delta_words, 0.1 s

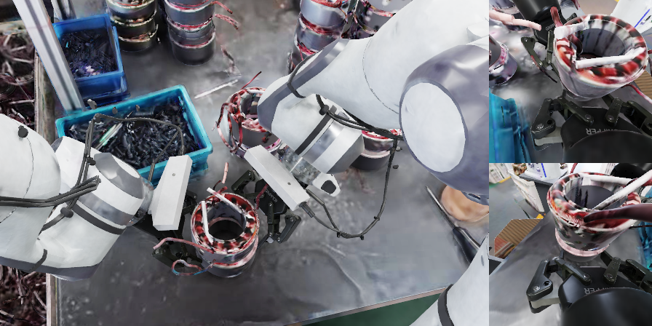R 33 847 363, -56 70 -45, -63 -1 78, 88. L -46 844 340, 66 75 -8, -11 -1 -99, 88. Camera 884, 4 85 52, 100 -4 0

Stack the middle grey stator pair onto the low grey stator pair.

R left 20 up 36 near 10 tipnear 2 tipleft 2 close 10 L right 22 up 37 away 5 tipright 2 close 9
